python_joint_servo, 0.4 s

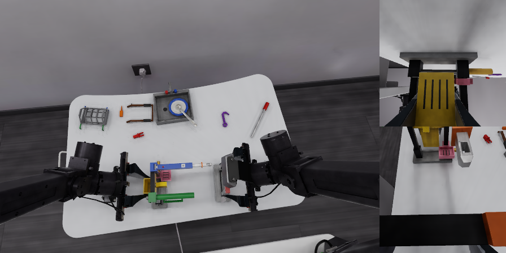R joints 16 98 28 6 -42 -60, 234 -118 66, 9 73 -67, 99 -11 1, 82. L joints -17 108 40 -7 48 -107, 242 93 65, -8 -76 -64, 99 -10 -1, 40. Camera 135 -7 743, 37 -5 -93, -13 -99 0
right.servo_j([0.280, 1.710, 0.481, 0.110, -0.738, -1.046])
right.gripper.move(0.082)
left.servo_j([-0.288, 1.882, 0.699, -0.118, 0.843, -1.859])
left.gripper.move(0.040)

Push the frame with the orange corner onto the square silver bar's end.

right.servo_j([0.362, 1.742, 0.478, 0.210, -0.751, -0.960])
right.gripper.move(0.041)
left.gripper.move(0.000)
